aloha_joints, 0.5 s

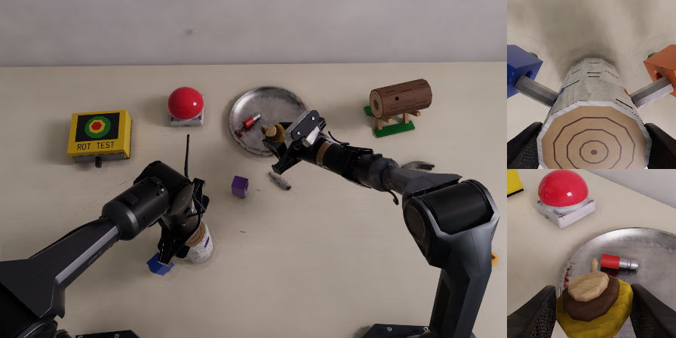R joints 9 122 -61 -53 -38 33, 456 -53 87, 58 69 -44, 75 -66 -3, 50. L joints -37 95 -61 -3 62 -105, 227 128 115, -1 0 -100, 94 -35 -1, 70. Camera 1 1 876, 43 0 -90, -2 -100 0
[-0.652, 1.658, -1.059, -0.045, 1.078, -1.828, 0.70, 0.159, 2.121, -1.066, -0.926, -0.656, 0.571, 0.51]

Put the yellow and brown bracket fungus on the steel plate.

[-0.650, 1.657, -1.052, -0.043, 1.062, -1.822, 0.50, 0.115, 2.295, -1.325, -1.011, -0.566, 0.672, 0.40]
